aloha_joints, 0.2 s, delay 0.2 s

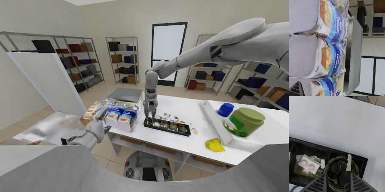R joints 24 -18 -126 -89 6 26 59, 216 -16 80, -1 0 -100, 0 100 0, 31. L joints 153 -18 -12 -163 -97 21 25, 121 251 187, 93 -1 -36, 36 1 93, 119. Base. Camera -227 25 568, 84 0 -54, 0 -100 -1
[2.673, -0.316, -0.212, -2.853, -1.700, 0.370, 0.440, 0.99, 0.424, -0.306, -2.195, -1.558, 0.108, 0.450, 1.024, 0.26, 0.000, 0.000, 0.000]

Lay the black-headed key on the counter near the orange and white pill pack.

[2.673, -0.316, -0.212, -2.853, -1.700, 0.370, 0.440, 0.99, 0.422, -0.275, -2.191, -1.525, 0.108, 0.477, 1.020, 0.28, 0.000, 0.000, -0.001]
